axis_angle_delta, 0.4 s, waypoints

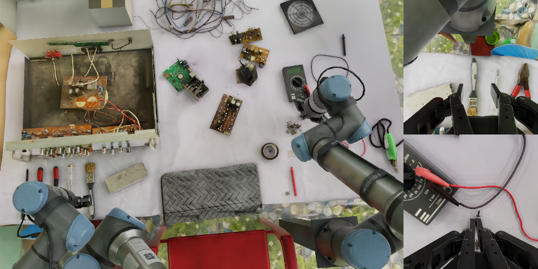R 452 -349 14, 0 0 -100, -71 -71 0, 6. L 195 440 131, -7 -1 -100, -8 100 0, 48. Camera 171 52 1222, 20 -2 -98, -8 -100 0

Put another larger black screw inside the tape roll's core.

right position: 0.0 0.0 3.3; rotation: 0.10 -0.24 0.97 0.3; gripper: 0.0
left position: 0.0 0.0 0.0; rotation: -0.35 0.71 0.61 0.1; gripper: 4.8
